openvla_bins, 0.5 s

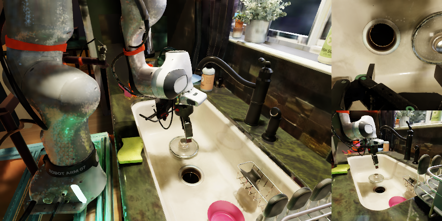R 88 104 774, 15 86 49, -10 -48 87, 88. Camera 454, 0 -85 -52

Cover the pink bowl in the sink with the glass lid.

124 129 177 137 141 125 255
